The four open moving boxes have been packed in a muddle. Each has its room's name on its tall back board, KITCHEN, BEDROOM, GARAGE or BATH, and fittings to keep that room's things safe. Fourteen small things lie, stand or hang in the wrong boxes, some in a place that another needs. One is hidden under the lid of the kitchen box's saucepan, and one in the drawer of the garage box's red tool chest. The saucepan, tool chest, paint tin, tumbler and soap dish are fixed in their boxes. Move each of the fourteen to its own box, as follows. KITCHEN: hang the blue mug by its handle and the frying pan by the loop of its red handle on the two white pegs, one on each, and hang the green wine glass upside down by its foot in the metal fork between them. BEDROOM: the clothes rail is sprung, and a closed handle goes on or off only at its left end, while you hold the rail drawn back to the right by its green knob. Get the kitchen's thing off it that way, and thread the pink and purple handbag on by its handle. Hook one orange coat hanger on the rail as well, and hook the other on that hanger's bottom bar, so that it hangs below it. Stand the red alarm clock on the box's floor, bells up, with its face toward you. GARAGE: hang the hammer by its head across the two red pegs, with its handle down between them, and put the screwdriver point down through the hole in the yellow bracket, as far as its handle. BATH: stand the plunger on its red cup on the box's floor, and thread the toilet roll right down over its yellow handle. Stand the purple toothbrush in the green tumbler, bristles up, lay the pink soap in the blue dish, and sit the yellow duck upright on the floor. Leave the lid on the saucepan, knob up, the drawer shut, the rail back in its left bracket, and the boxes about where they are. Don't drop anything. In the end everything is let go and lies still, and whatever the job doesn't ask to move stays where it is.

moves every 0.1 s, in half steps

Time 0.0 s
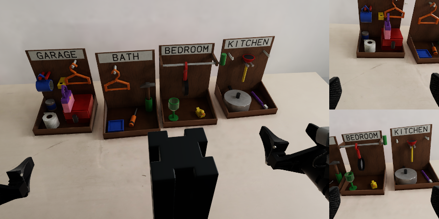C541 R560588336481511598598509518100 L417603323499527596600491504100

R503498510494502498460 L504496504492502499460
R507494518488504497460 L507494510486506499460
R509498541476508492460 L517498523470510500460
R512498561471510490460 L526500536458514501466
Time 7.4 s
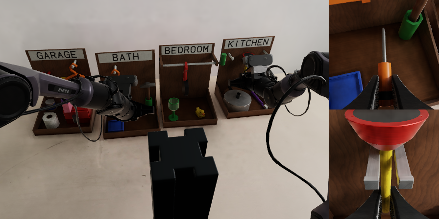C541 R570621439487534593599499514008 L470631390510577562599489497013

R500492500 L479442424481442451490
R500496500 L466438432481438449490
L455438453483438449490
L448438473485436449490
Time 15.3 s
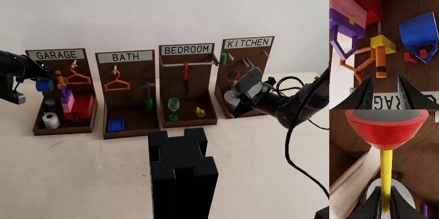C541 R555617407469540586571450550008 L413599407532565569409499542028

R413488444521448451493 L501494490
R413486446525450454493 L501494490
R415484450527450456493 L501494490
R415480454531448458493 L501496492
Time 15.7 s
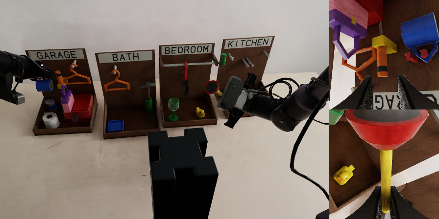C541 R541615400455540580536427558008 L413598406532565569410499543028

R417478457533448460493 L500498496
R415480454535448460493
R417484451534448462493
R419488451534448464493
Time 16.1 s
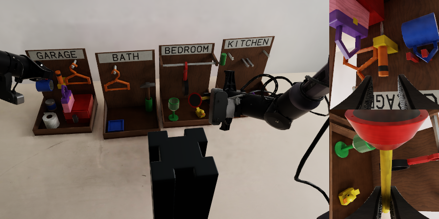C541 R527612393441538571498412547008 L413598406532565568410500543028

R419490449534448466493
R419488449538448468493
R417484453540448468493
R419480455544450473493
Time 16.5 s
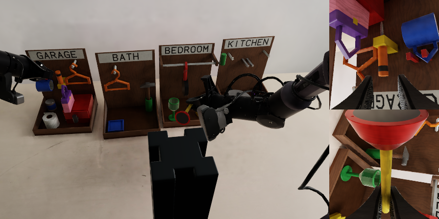C541 R514611384429539558467408521008 L413598406532565568410500543028

R421480457544450475493
R423490455544450477493
R423498455542448477493
R423500455541448479493
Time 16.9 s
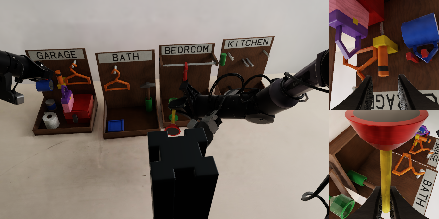C541 R502609377419538545452414485008 L413598406532565568410500543028

R425504457541448479493
R427504457543450481493
R429502457545450483493
R428496459547452485493
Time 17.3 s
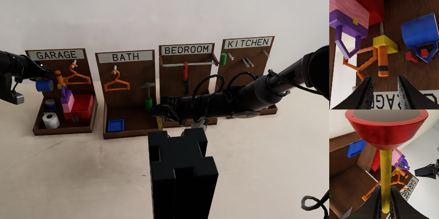C541 R490608371413538530452430447008 L413598406532565568410500543028

R430492459549452487493
R446490470539464492493
R463492482526474496493
R481498491510486499493
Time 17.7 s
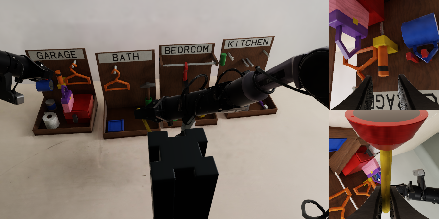C541 R481606366409538520462448423008 L413598406532565568410500543028

R492504497
R496506498
R496508498494500502493
R498506500494502504493
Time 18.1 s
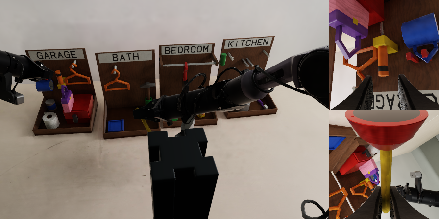C541 R481606366409538518463450421008 L413598406532565568410500543028

R498506500494502504493
R498506500494502502493
hold
hold
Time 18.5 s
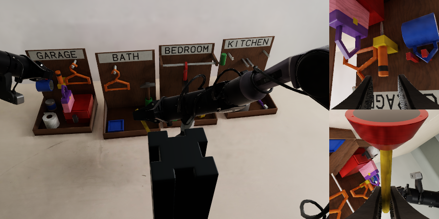C541 R480606366409538518463449422008 L413598406532565568410500543028

hold
hold
hold
hold
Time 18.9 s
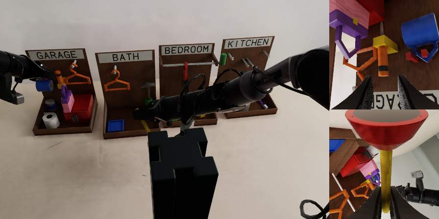C541 R480606366409538518463448423008 L413598406532565568410500543028

hold
L512500497503504512500
L526500494504510524500
L539504482507518545500
L548504475510524559500
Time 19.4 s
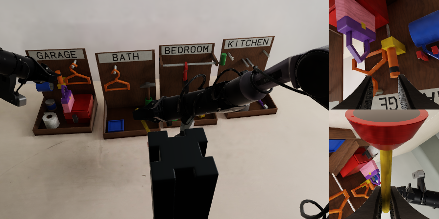C541 R480606366409538518463448423008 L418599403528569567414488549028

L550506467514530567500
L550504465518532569500
L550502465522536568500
L550502467524538566500
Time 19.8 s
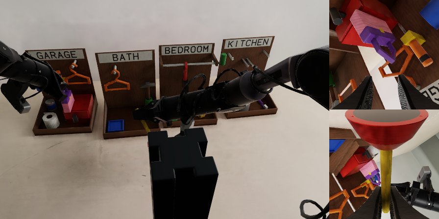C541 R480606366409538518463448423008 L428602395516572568435456562028

L550500469526542564500
L552498469528546562500
L556496470530548560500
L558496468532550558500
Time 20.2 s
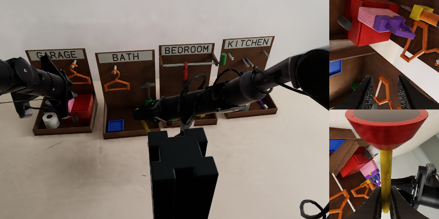C541 R480606366409538518463448423008 L436604387511568573470432567028

L560496468535552554500
L562494466535554550500
L566494464535558546500
L570492464537560544500
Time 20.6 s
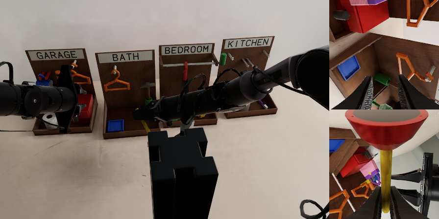C541 R480606366409538518463448423008 L445607379517560578511420559028

L571494462538562538500
L569494462538562534500
L573494457538564530500
L581494453536568526500
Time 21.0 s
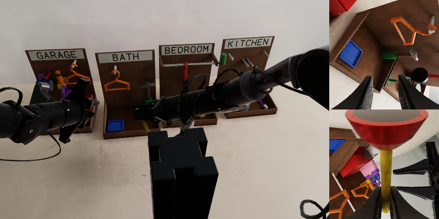C541 R480606366409538518463448423008 L453609372533551580543417536028

L585504449535570522500
L586512445531572520500
L586514443527574514500
L586516439525576510500
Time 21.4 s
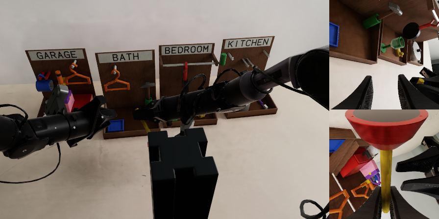C541 R480606366409538518463448423008 L465610363557544569559419502028

L588504443526578502500
L588496447526578498500
L567498454518562497500
L545500461512546499500
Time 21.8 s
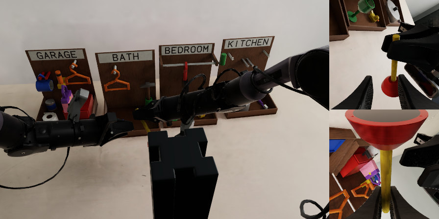C541 R480606366409538518463448423008 L476611355579538547555421471028

L524502475506526498500
L513500489502514498500
L510496499502506496500
L508494503502504496500
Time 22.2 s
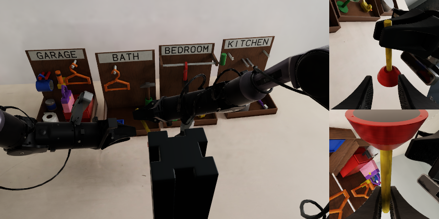C541 R480606366409538518463448423008 L477612352582539542553422467028

L508494503502504496500
L508494503502504496500
L506496502
L504498500
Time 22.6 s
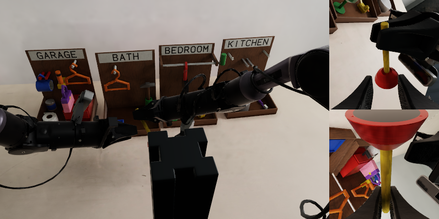C541 R480606366409538518463448423008 L478612353583537541552422466028

hold
hold
hold
L520510507500498500500
L539518515
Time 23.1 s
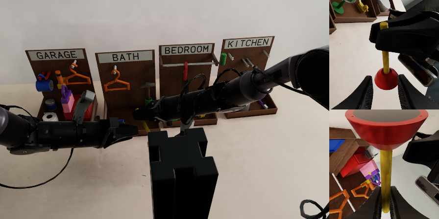C541 R480606366409538518463448423008 L480612353584536541551421465028

L553522523
L556524530498494500500
L544522527498494502500
L531516522
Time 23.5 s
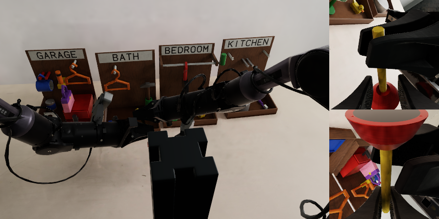C541 R480606366409538518463448423008 L489615357584535541550421465028

L513510513500496502500
L504506506
L500504502
hold
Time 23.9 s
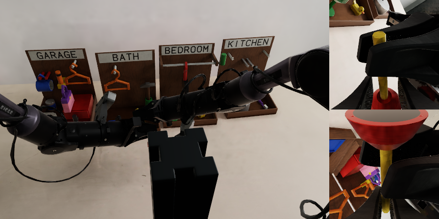C541 R480606366409538518463448423008 L490616358584535542551421465028

L500504502500498500473
L500504502500498500473
L500504500498500500487
L500500498500500500493
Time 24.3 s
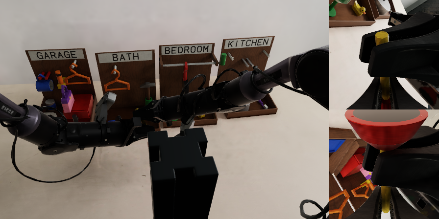C541 R480606366409538518463448423008 L490616358583535542551421465008

L500500500500500500493
L500500498500500500493
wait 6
R500500500500500500514
R500498500500500502512
R500498500500500502509
hold
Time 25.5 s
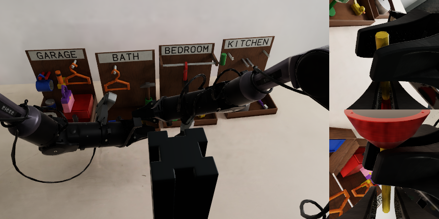C541 R480606366409538518463448423018 L490616358583535542551421465008

hold
hold
hold
hold
R514496497500502500500
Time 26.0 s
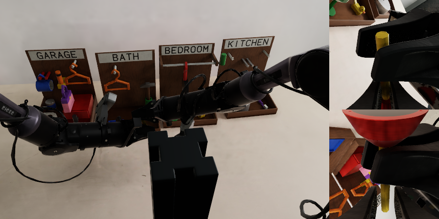C541 R480606366409537518463447423018 L490616358583536542551421465008

R528494496498504500500
R549482493
R563470494
R571470490492510503500
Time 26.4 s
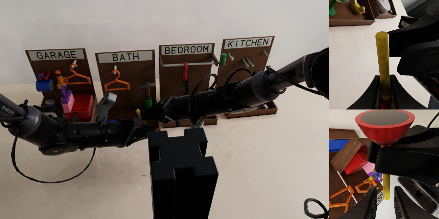C541 R488604364409537520462446425018 L490616358583536542551421465008

R573472489482520505500
R570484494467536510500
R568494504457550511500
R564498506451558517500
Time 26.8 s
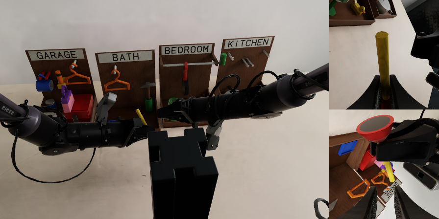C541 R498602362412537530453431445018 L490616358583536542551421465008

R565498510449562519500
R566498508448562523500 L495504518508496505493
R568498508450562527500 L488508535515492509493
R568498506450562529500 L475516571533482520493
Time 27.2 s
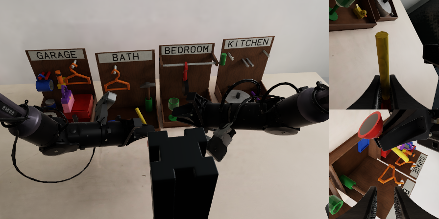C541 R507601361420537547451414483018 L489617360582535545554425462008

R568500506452562531500 L466524600546476529493
R570500504452562533500 L458530622554472539493
R570500504454560535500 L454530629553472545493
R570498502455560539500 L454530629551472551493
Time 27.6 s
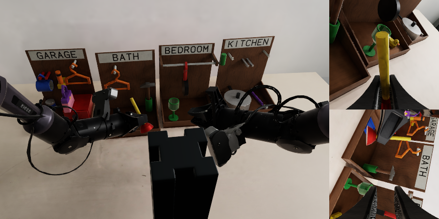C541 R516601361431537562469407520018 L482622379566536566573450454008

R570498502457560541500 L452530629549472555493
R570500500459560543500 L452530625542472557493
R570500500461558546500 L456528619538476557493
R570500498463556548500 L468522596529482546493
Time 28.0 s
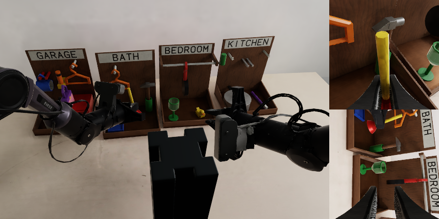C541 R527601360444537574502411545018 L472627400544535583590487458008

R568498498463556552500 L477518573522486535493
R568498498464556554500 L489510541511492519493
R568500496466556554500 L499504520505496508493
R568500496470554556500 L506500506
